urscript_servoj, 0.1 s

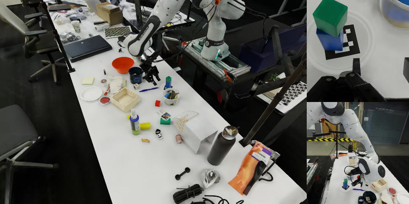R joints 22 49 -34 -113 57 108 5, 455 12 74, -36 52 -77, 82 57 1, 52. Camera 907 817 848, -32 -61 -73, -88 47 0
servoj([0.3848, 0.8540, -0.5933, -1.9664, 0.9940, 1.8854, 0.0859])
rq_move(102)

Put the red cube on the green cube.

servoj([0.4883, 0.8227, -0.6116, -1.9408, 0.9416, 1.9595, 0.1569])
